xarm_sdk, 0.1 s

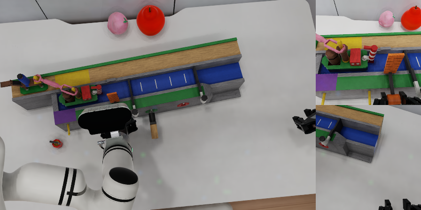R 291 -315 171, 32 14 -94, 41 -91 0, 28. L 349 127 111, 55 5 -83, 8 -100 0, 28. Camera 165 48 932, 25 -3 -97, -12 -99 0
right.set_servo_cartesian([291.0, -315.5, 171.2, 179.9, -20.6, 24.5])
right.set_gripper_position(382)
left.set_servo_cartesian([349.0, 127.5, 111.4, -179.7, -33.8, 4.6])
left.set_gripper_position(381)

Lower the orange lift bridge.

right.set_servo_cartesian([291.1, -315.5, 171.2, 179.8, -20.6, 24.6])
right.set_gripper_position(378)
left.set_servo_cartesian([350.2, 126.2, 108.4, -179.6, -33.8, 4.0])
left.set_gripper_position(257)
